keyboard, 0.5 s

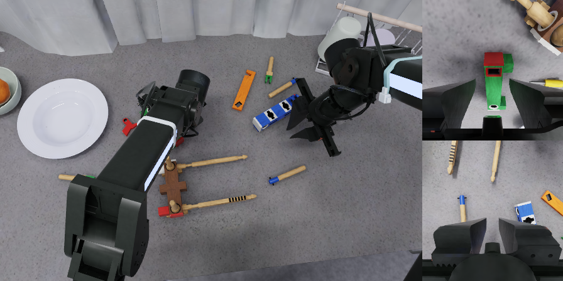R 182 632 280, -40 92 -5, -31 -8 95, 18. L -89 717 320, -23 94 26, -75 0 -66, 49. Camera 756, 1 92 38, 100 -1 0

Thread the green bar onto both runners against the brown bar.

R> x1 L> a4 f13 w4
